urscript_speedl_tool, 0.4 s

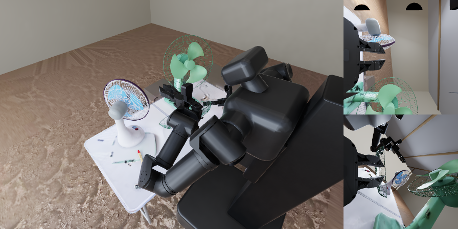R 236 748 842, -92 -20 -34, -38 70 61, 36. L -47 538 728, -69 6 73, 73 5 68, 24. Camera 945, 0 71 70, 100 0 0

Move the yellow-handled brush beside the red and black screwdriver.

speedl(in_tool([-0.051, 0.030, 0.056, 0.21, -0.18, -0.67]), a=5) # right
rq_move(255) # right
speedl(in_tool([-0.077, -0.009, 0.011, 0.30, 0.06, 0.02]), a=5) # left
rq_move(196) # left
